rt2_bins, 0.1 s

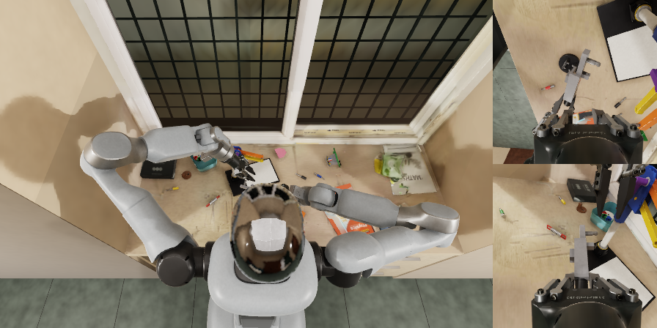R 361 -39 172, 37 65 -66, 93 -27 24, 22. L 399 18 258, -10 -56 -82, 100 -5 -9, 32. Camera -151 26 1309, 50 2 -86, 0 -100 -2

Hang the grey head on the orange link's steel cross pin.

0 132 127 131 128 115 129 255 131 127 132 128 134 139 174
